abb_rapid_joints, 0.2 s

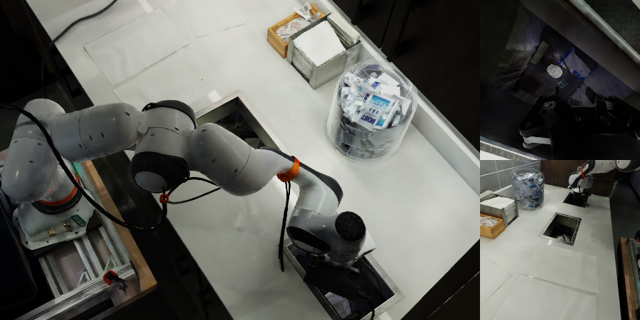R joints -35 59 -13 -74 16 132 -90, 533 -511 -90, 0 0 -100, -61 80 0, 67. Camera 68 -825 1484, 24 41 -88, 86 -50 0
MoveAbsJ [-34.6,58.9,-12.5,-74.0,15.8,131.6,-89.5], vmax, fine, tool0;
g_MoveTo 66.6;

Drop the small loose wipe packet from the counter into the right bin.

MoveAbsJ [-34.3,58.6,-12.7,-74.7,15.7,132.0,-89.2], vmax, fine, tool0;
